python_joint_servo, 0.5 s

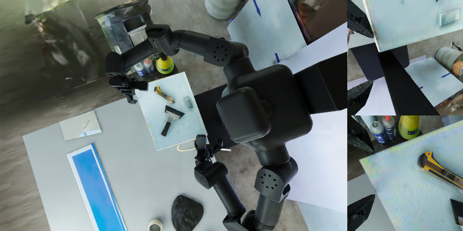R joints -47 -44 47 -58 31 -61 83, 419 -333 189, -16 7 -98, 43 91 0, 93. L joints -40 56 -81 -138 18 55 -55, 97 71 203, -51 -38 -78, -86 33 40, 94. Camera 298 -33 1345, -3 -8 -100, -94 35 0
right.servo_j([-0.825, -0.772, 0.827, -1.012, 0.535, -1.061, 1.441])
right.gripper.move(0.093)
left.servo_j([-0.697, 0.986, -1.413, -2.417, 0.310, 0.960, -0.968])
left.gripper.move(0.094)

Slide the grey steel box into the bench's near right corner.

right.servo_j([-0.924, -0.822, 0.830, -0.959, 0.372, -1.142, 1.590])
right.gripper.move(0.094)
left.servo_j([-0.779, 1.143, -1.298, -2.560, 0.414, 0.974, -1.063])
